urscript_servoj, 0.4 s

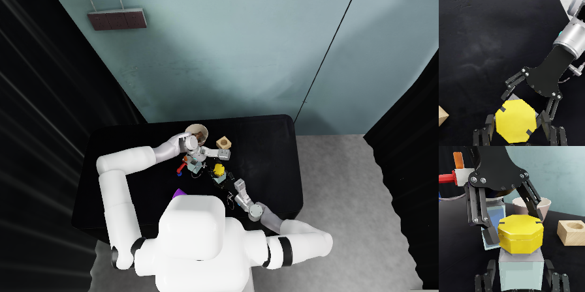R joints 15 47 -69 -90 38 -32 -12, 414 -66 54, 77 63 -11, 63 -77 0, 71. L joints -99 17 118 -80 -58 20 -42, 426 -50 117, -8 -50 -86, -98 18 -1, 72. Camera -96 -48 1296, 49 -1 -87, -1 -100 1
servoj([0.2689, 0.8143, -1.1958, -1.5699, 0.6630, -0.5657, -0.2099]) # right
rq_move(7) # right
servoj([-1.7200, 0.3020, 2.0555, -1.3897, -1.0169, 0.3529, -0.7249]) # left
rq_move(3) # left

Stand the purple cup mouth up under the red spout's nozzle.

servoj([0.1855, 0.9404, -1.2024, -1.6600, 0.6347, -0.6415, -0.2465]) # right
rq_move(3) # right
servoj([-1.8189, 0.4169, 2.0344, -1.5052, -1.0555, 0.3981, -0.7594]) # left
rq_move(0) # left
